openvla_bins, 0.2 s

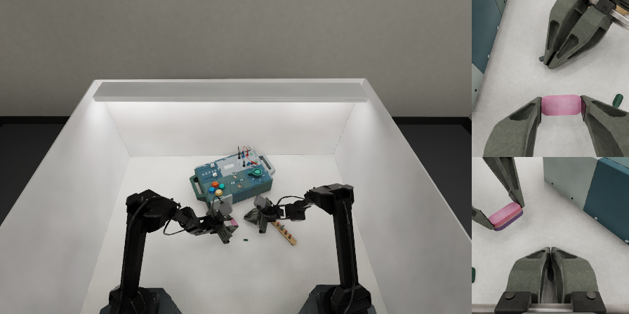R 49 266 1053, -78 24 58, 27 -71 66, 0. L -12 276 1000, 62 16 77, 53 63 -56, 36. Camera 975, 1 -67 -74

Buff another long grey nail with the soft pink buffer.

128 125 125 129 128 128 56 128 128 128 128 128 128 0
